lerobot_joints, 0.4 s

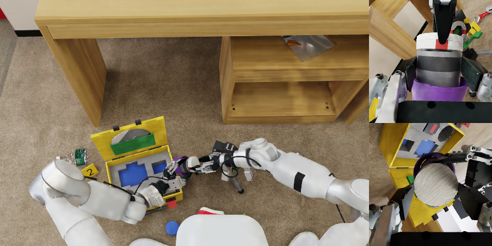R joints 8 44 -66 91 -93 24 21, 465 25 328, 11 82 -56, -74 44 51, 62. L joints 155 50 -58 -102 -29 -21 -54, 468 48 312, 67 -69 -27, -65 -37 -66, 60. Camera -8 50 1581, 47 1 -88, 0 -100 -1
{"right_j1.pos": 8.0, "right_j2.pos": 44.0, "right_j3.pos": -65.9, "right_j4.pos": 91.0, "right_j5.pos": -92.7, "right_j6.pos": 23.8, "right_j7.pos": 21.0, "right_grip.pos": 63, "left_j1.pos": 154.8, "left_j2.pos": 50.1, "left_j3.pos": -57.7, "left_j4.pos": -101.6, "left_j5.pos": -29.2, "left_j6.pos": -20.6, "left_j7.pos": -53.6, "left_grip.pos": 61}

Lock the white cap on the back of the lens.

{"right_j1.pos": 7.2, "right_j2.pos": 44.0, "right_j3.pos": -64.6, "right_j4.pos": 91.1, "right_j5.pos": -86.3, "right_j6.pos": 27.2, "right_j7.pos": 17.8, "right_grip.pos": 40, "left_j1.pos": 154.9, "left_j2.pos": 50.2, "left_j3.pos": -57.9, "left_j4.pos": -101.5, "left_j5.pos": -29.0, "left_j6.pos": -20.9, "left_j7.pos": -53.5, "left_grip.pos": 38}
